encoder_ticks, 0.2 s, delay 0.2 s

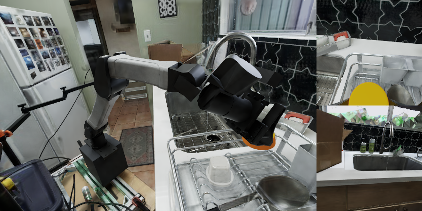R joints -78 131 122 -30 -34 -24, 204 -563 409, 69 -51 -51, -60 -80 -1, 66. Camera -195 -624 687, 62 65 -43, 67 -73 -13
1163,3533,3439,1704,1657,1777,66

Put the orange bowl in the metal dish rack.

1165,3647,3527,1669,1617,1708,59
